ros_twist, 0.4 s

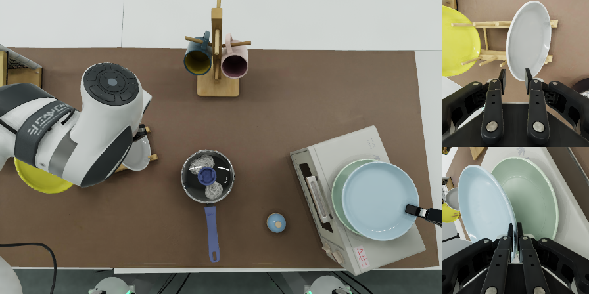R 367 -463 280, 27 66 -71, -24 -66 -71, 8. L 535 269 234, -12 36 -92, 27 -89 -38, 32. Camera 451 0 864, 12 -1 -99, 0 -100 1

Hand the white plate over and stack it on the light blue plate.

right_twist: {linear: {x: 0.001, y: -0.001, z: 0.000}, angular: {x: 0.01, y: 0.00, z: 0.00}}
right_gripper: {position: 0.000}
left_twist: {linear: {x: 0.000, y: -0.001, z: 0.000}, angular: {x: -0.01, y: -0.01, z: 0.01}}
left_gripper: {position: 0.032}
